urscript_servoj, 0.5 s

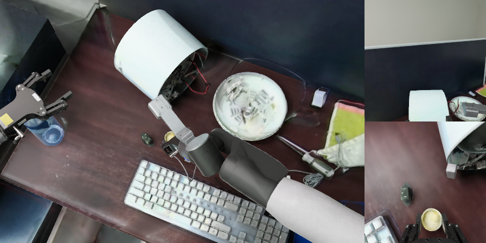R joints 69 -1 -99 -71 92 42 -22, 416 210 42, 26 43 -87, 86 -51 0, 35. L joints 57 39 -61 -114 -60 9 -46, 347 439 325, 91 -39 -12, -39 -92 -1, 65. Camera 113 54 1089, 32 13 -94, 38 -92 0
servoj([1.2100, -0.0162, -1.7339, -1.2359, 1.6017, 0.7304, -0.3814]) # right
rq_move(130) # right
servoj([0.9990, 0.6796, -1.0698, -1.9962, -1.0442, 0.1484, -0.8032]) # left
rq_move(21) # left

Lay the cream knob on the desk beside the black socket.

servoj([1.1738, -0.0675, -1.7632, -1.1662, 1.5693, 0.6978, -0.3575]) # right
rq_move(75) # right
rq_move(17) # left
